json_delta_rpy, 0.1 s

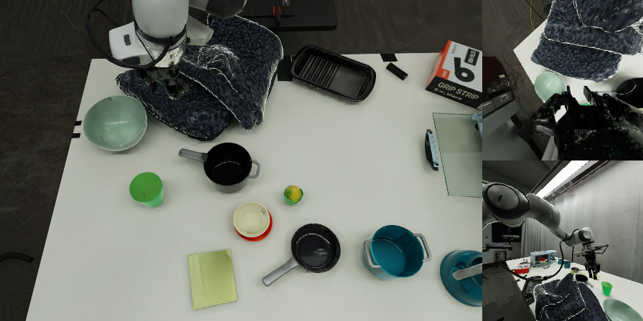R 644 -242 199, -14 -24 -96, 46 85 -28, 38. Camera 1139 -56 821, -45 0 -89, 2 100 -1

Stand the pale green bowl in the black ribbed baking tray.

{"arm": {"position": {"x": 3.7, "y": -5.7, "z": -5.4}, "rotation": {"roll": 0.0, "pitch": -0.1, "yaw": -0.2}}}
